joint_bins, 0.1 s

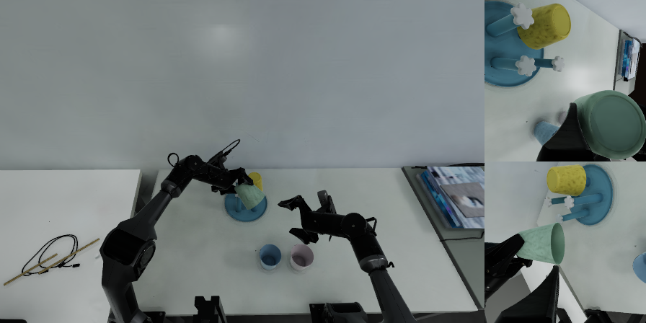R joints 1 61 -45 50 54 26, 252 -163 242, 49 61 -62, -52 -37 -77, 96. L joints -26 105 -97 -45 60 -14, 371 -25 249, 14 -72 -68, -3 -69 72, 61. Camera -100 -2 940, 64 -3 -77, -3 -100 1

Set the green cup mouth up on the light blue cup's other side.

128 130 128 136 126 130 245 128 123 138 117 125 125 53
